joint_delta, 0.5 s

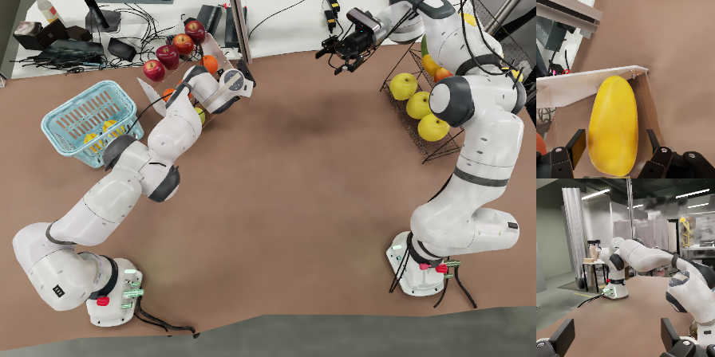R joints -11 42 15 -75 64 69 -116, 571 -260 371, -52 85 -7, 85 52 -8, 89. L joints -51 74 31 -52 7 144 11, 779 101 63, 61 15 -78, -67 -42 -61, 70. Camera -160 -21 1158, 40 -2 -92, -9 -100 -2

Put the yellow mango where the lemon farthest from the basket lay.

L374273545215544532485519
